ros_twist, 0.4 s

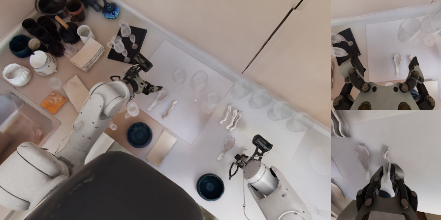R 421 -251 22, 28 13 -95, -3 -99 -14, 19. L 458 258 150, 80 -8 -60, -13 -99 -3, 121. Camera 202 -4 955, 21 15 -97, 59 -81 0

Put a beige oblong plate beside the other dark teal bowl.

right_twist: {linear: {x: -0.007, y: -0.002, z: 0.081}, angular: {x: 0.00, y: 0.00, z: 0.00}}
right_gripper: {position: 0.020}
left_twist: {linear: {x: -0.008, y: 0.073, z: -0.006}, angular: {x: 0.01, y: 0.01, z: 0.01}}
left_gripper: {position: 0.121}
